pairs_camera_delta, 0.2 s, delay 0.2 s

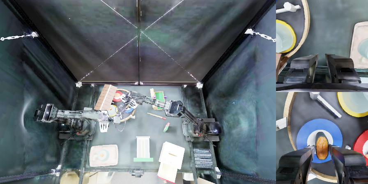R -87 112 1177, -19 44 88, -78 -61 13, 24. L -236 241 1061, 0 42 91, 5 91 -42, 13. Camera 1245, 0 -42 -91

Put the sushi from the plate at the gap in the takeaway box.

R: position x=+41 y=-10 z=-45 rotation rx=-0.3 ry=+2.8 rz=+6.3 grip=-11 | L: position x=+0 y=+0 z=+0 grip=-1
